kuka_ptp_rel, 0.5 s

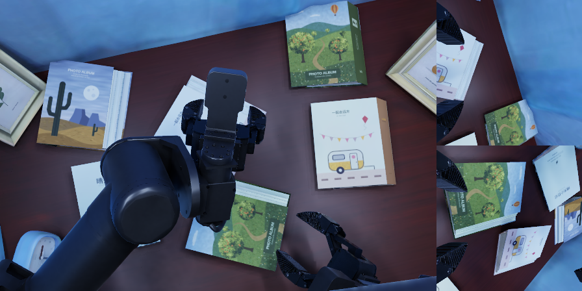R joints 38 -50 47 -130 3 26 -26, 130 -83 101, 61 38 -70, 71 -65 26, 70. L joints -15 25 -48 -121 75 54 67, 360 -15 187, 57 -22 -79, -37 -93 0, 77. Camera 166 45 950, 18 -4 -98, -24 -97 0

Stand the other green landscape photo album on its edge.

R: PTP_REL {A1 -3.51, A2 2.18, A3 9.59, A4 4.66, A5 14.07, A6 -0.86, A7 -0.15}
R: GRIP(69.1)
L: GRIP(78.3)
